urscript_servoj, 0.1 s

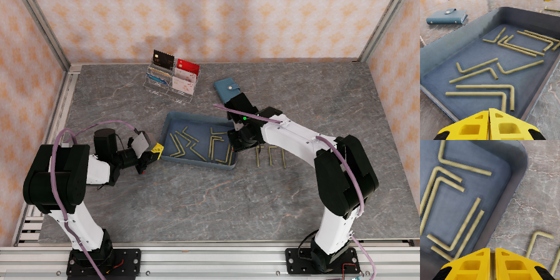R joints 34 104 74 -40 7 14, 347 -92 79, 34 9 -94, 31 -95 3, 4. L joints 3 102 27 38 53 34, 336 169 55, 48 -80 -36, -87 -49 -6, 0. Camera -149 9 952, 50 0 -87, -1 -100 0
servoj([0.5943, 1.8074, 1.2867, -0.6992, 0.1244, 0.2496]) # right
rq_move(243) # right
servoj([0.0470, 1.7844, 0.4777, 0.6706, 0.9270, 0.5958]) # left
rq_move(255) # left

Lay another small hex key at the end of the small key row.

servoj([0.5397, 1.7121, 1.2833, -0.8293, 0.3636, 0.8285]) # right
rq_move(255) # right
servoj([0.0493, 1.7995, 0.4634, 0.6149, 0.8976, 0.5930]) # left
